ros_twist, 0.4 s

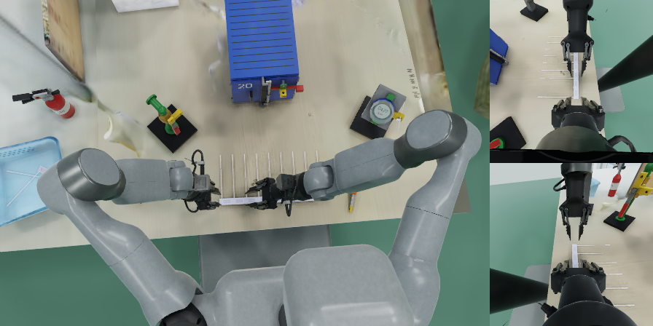R 293 65 44, -2 64 -77, 100 -4 -5, 37. L 298 154 52, -7 -37 -93, -100 4 6, 32. Camera 109 85 1492, 20 -1 -98, -8 -100 0

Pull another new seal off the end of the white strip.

right_twist: {linear: {x: -0.003, y: 0.055, z: -0.068}, angular: {x: 0.00, y: 0.00, z: 0.00}}
right_gripper: {position: 0.036}
left_twist: {linear: {x: -0.004, y: -0.040, z: -0.081}, angular: {x: 0.00, y: 0.00, z: 0.00}}
left_gripper: {position: 0.033}
